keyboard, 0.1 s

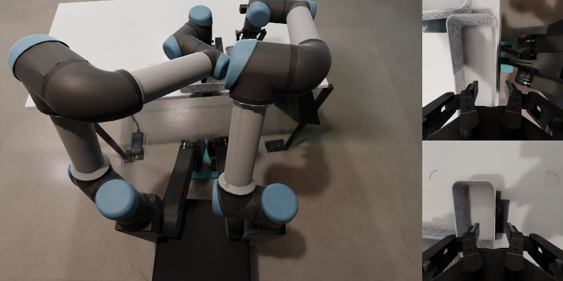R 161 775 878, -8 100 -1, 98 8 17, 44. L -39 777 715, -1 100 5, 8 5 -100, 44. Camera 888, -1 89 46, 100 1 0

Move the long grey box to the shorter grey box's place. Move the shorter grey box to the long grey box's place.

R> f19 s3 L> d1 f19 s1 x1
